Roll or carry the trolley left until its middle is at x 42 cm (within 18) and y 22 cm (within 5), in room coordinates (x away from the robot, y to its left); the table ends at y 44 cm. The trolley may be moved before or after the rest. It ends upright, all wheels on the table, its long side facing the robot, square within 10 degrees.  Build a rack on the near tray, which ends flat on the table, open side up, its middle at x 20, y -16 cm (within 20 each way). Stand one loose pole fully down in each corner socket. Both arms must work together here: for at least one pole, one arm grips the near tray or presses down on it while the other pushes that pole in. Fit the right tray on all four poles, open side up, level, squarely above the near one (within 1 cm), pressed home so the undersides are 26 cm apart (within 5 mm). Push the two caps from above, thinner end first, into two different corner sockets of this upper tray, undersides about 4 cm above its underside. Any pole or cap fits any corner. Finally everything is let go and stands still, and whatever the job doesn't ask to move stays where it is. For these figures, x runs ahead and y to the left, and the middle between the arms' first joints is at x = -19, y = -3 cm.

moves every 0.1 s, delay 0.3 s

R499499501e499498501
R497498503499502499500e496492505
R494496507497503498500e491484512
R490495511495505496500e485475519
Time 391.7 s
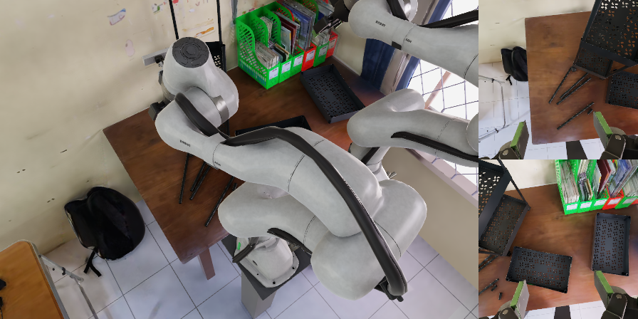C556 R570669498469585542582501557087e646631367 L453675413471587539580500560087e555631302

R485493515494506496500e481469526
R479494517494507495500e477467531
R473496519493507494500e472466537
R467499520492508494500e467466543
R461502522492508494500e463469548
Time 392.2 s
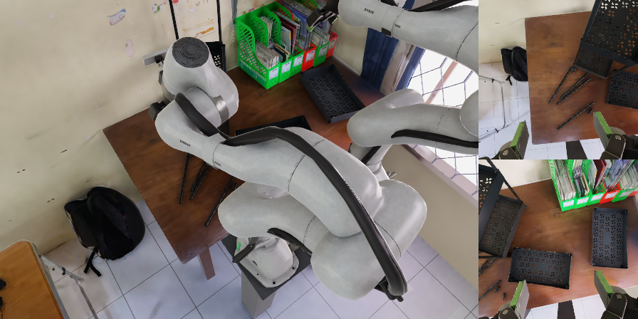C556 R565667503477589538586501550087e639622374 L453675413471587539580500560087e555631302

R455507521492508494500e461473552
R449513520491508494500e458478556
R444519518490508494500e455484559
R442525516490508494500e453491560
R441530512491508495500e454498559
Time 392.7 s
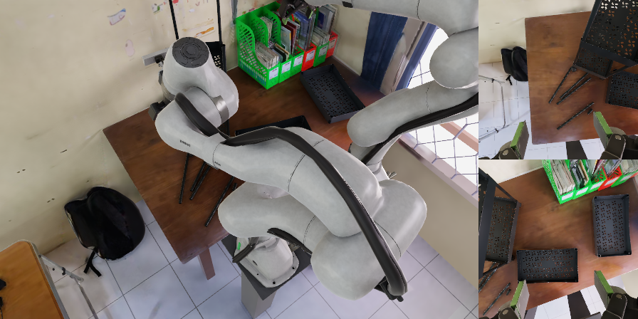C556 R545669513491596527593498538087e622607397 L453675413471587539580500560087e555631302

R442534509491507496500e456505557
R444538505491507496500e458511554
R447540501490507496500e459517552
R451539498491507496500e462521547
R457536497491507497500e468522541
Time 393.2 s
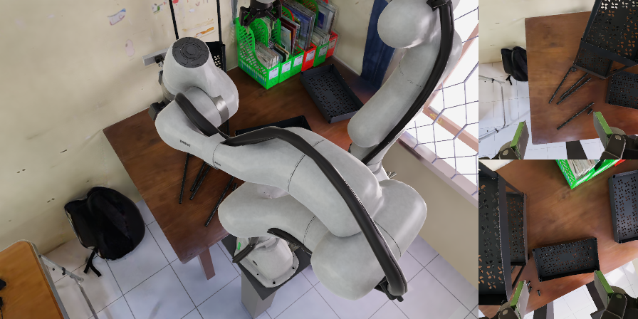C556 R515686518502599511597495525087e599605426 L453675413471587539580500560087e555631302

R463534495492506498500e472523535
R469531494493505498500e477522529
R476524494495505499500e483518522
R483516496496503499500e488514515
R491509497e493508509
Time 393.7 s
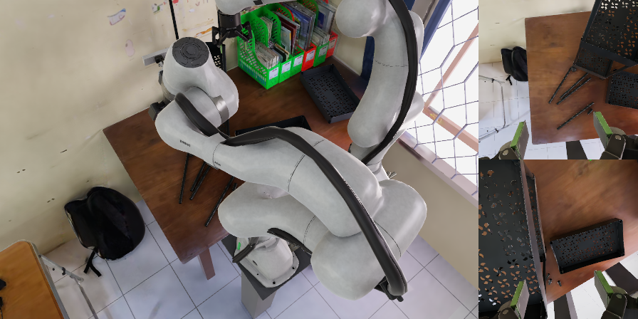C556 R492706516508599494599493514087e581615447 L453675413471587539580500560087e555631302

R497503499e497504504
hold
hold
hold
hold
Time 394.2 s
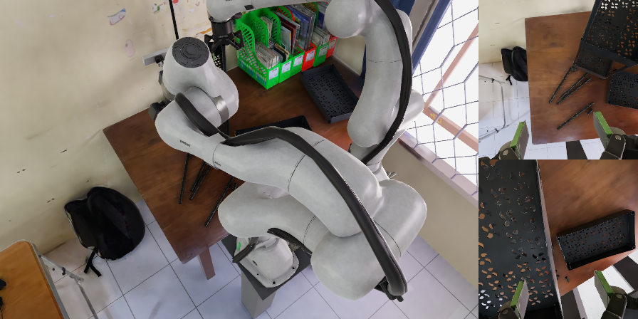C556 R486713514509599489599493511087e576620454 L453675413471587539580500560087e555631302

R498505499500501500460
R495510499500501500460
R492519499500500500460
R491524500500500500460
R494526501500500500467
R497525501500500500477
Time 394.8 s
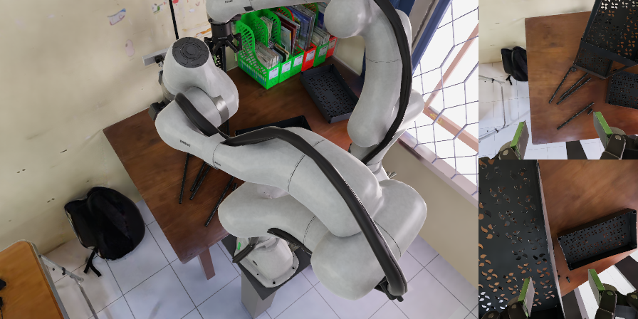C556 R485715514509599488599492510070e576621454 L453675413471587539580500560087e555631302

R499520501500500500487
R499515501
R499507501501500500468
R499503501501500500468
R499501500500500500471
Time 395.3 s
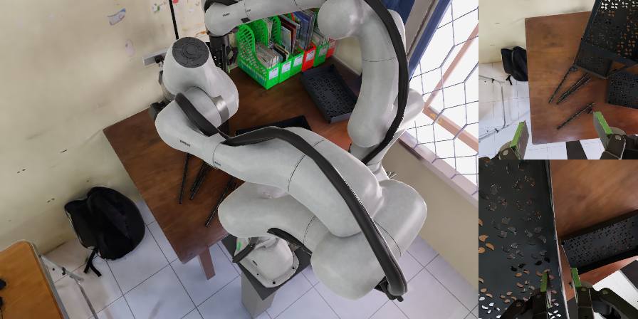C556 R484727513509599488599492510032e573624457 L453675413471587539580500560087e555631302

R500501501500500500481
R500501501500500500491
hold
hold
hold
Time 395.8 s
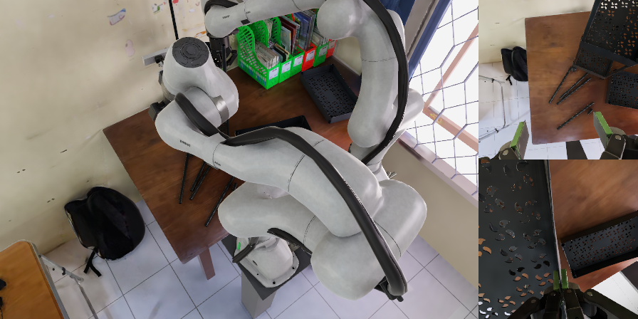C556 R484728514509599488599492510004e573625458 L453675413471587539580500560087e555631302

R499490500
R499479499
R488477492500507501497
R477481485500513501497
R469493480500515500497
R470497482500516500497
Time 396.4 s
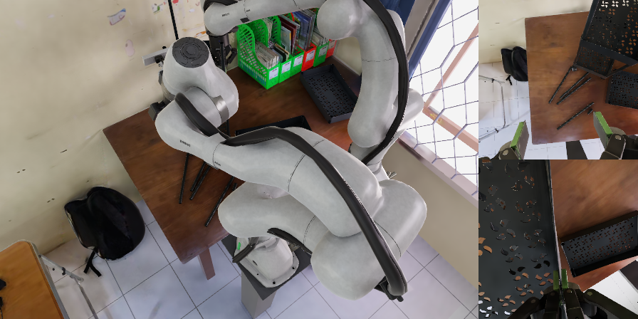C556 R483724513509599488599492508004e572625457 L453675413471587539580500560087e555631302

R470496484500516500497
R471495484500516500497
R469496483500515500497
R469496484500515501497
R469495486500515501497
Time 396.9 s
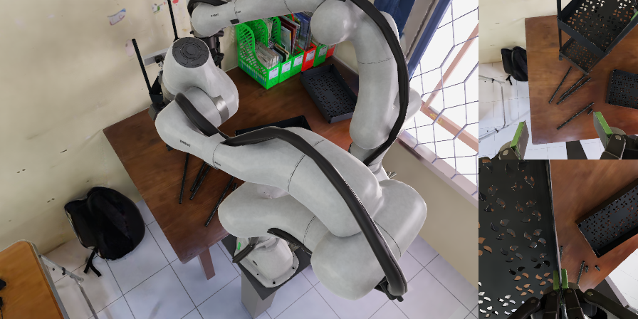C556 R468722504505599486598492480004e567627455 L453675413471587539580500560087e555631302

R469495486500515500497
R468496486500515500497
R468496486500515500497
R468494487501514501497
R469494488501514500497
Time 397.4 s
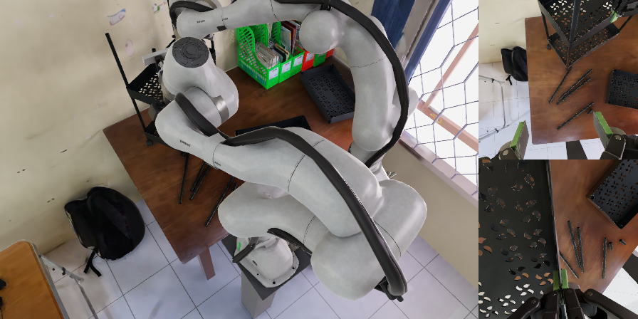C556 R453723495501599485588492453004e559633454 L453675413471587539580500560087e555631302

R468495487500514500497
R468496488500514500497
R480495494500508501497
R484495495500507500497
R485495496500509500497
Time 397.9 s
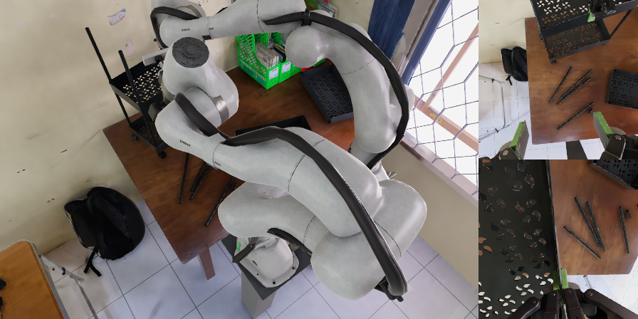C556 R436723487498599486573492432004e549643452 L453675413471587539580500560087e555631302

R481496493500508500497
R486496495501505501497
R495499500
R499503503
R498506501500501500497
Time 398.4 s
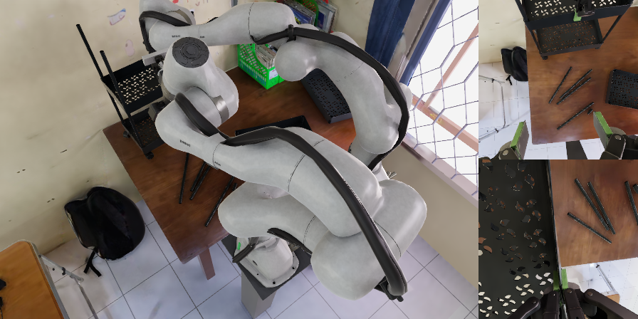C556 R427723483496599486563492422004e543652450 L453675413471587539580500560087e555631302

R496504500
R497499501
R499499501
R500500502
R500503502
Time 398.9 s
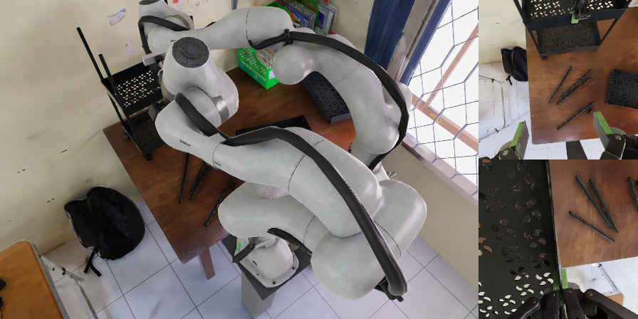C556 R426727482496599486561492421004e541654449 L453675413471587539580500560087e555631302

R500502501
hold
hold
hold
hold
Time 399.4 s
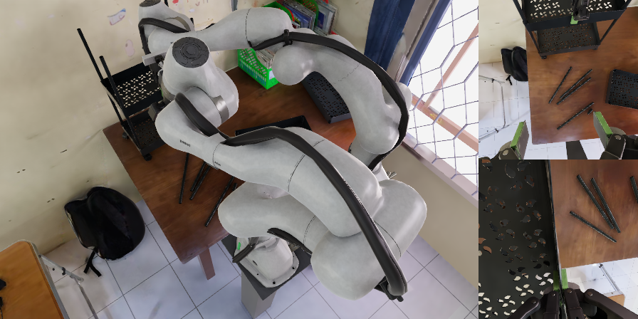C556 R426728483495599487561492421004e541655449 L453675413471587539580500560087e555631302

R501499501500501500537
R500499501500501500537
R500499500500500500535
R500499499500500500525
R500486500500500500516
R500474500500500500506
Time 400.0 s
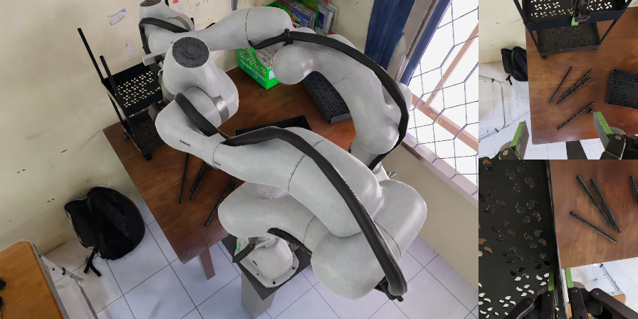C556 R426728483495599487561492421020e542654449 L453675413471587539580500560087e555631302

R510468493
R518474485
R526490479
R528500478
R528509479
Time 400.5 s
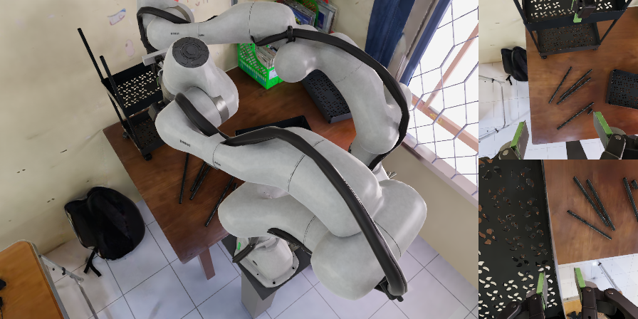C556 R428718481496599487561492421040e544650448 L453675413471587539580500560087e555631302

R528507479500499501500
R529508482500496501500
R529512485500494501500
R528518491501491502500
R526520494501489502500
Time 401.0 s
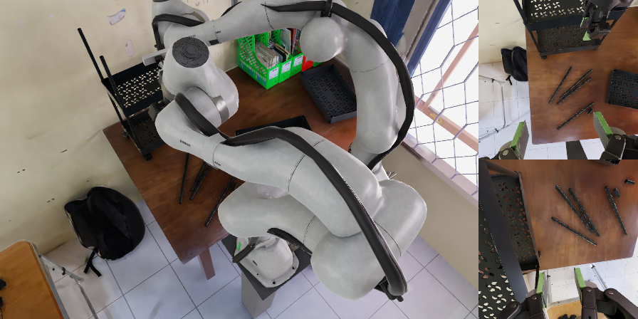C556 R442718471496599487562492422040e557629444 L453675413471587539580500560087e555631302

R526523497502487502500
R524524499502486501500
R523525500502486502500
R523524500502485502500
R524524501502485502500
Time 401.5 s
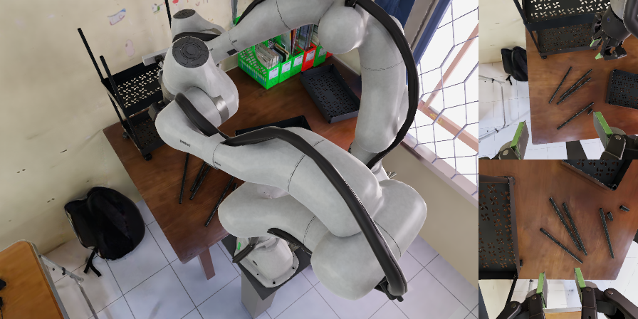C556 R457728467497599489577495436040e566620441 L453675413471587539580500560087e555631302

R524524500502486501500
R523524500502486502500
R523524501502485502500
R524524501502485502500
R523524501502486501500
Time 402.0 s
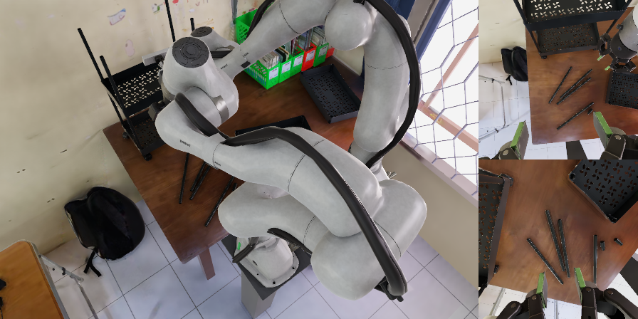C556 R469742467497600491592499460040e570618441 L453675413471587539580500560087e555631302

R523524501502486502500
R523524501502485502500
R523525501502486502500
R521526501502487501500
R518528501502488501500
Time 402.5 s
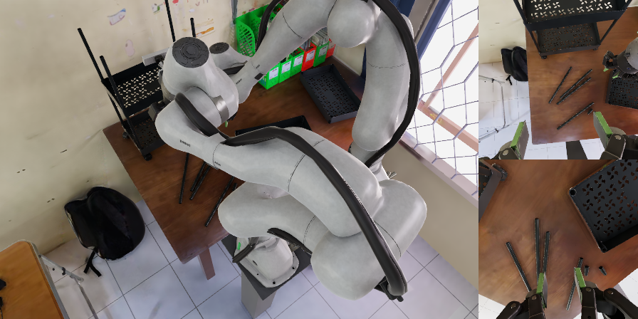C556 R482755467497600494599502488040e572617443 L453675413471587539580500560087e555631302

R517530502502489501500
R515531502502490502500
R513529502501491502500
R507519502501495501500
R505515502501496500500
